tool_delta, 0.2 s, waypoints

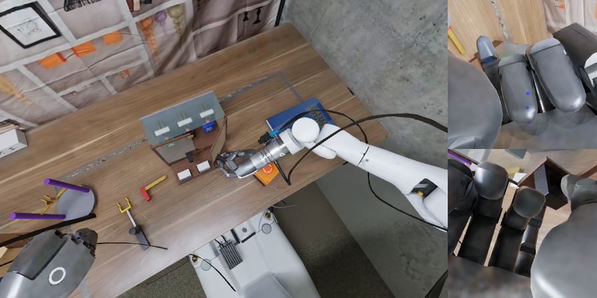R 1 698 205, -83 34 44, 47 1 88, 20, tips -46 -144 237, -45 -173 237, -11 -127 172, 11 -127 167, 23 -134 139. L -299 442 -44, -66 67 33, 45 1 89, 30, tips -72 145 220, -72 185 221, -32 148 128, -13 151 125, 2 166 111. Camera 776, 0 94 33, 100 0 0

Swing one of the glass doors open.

R505502496500500500513t497505502i497494502 L500500500500500500502t500500500i500500500
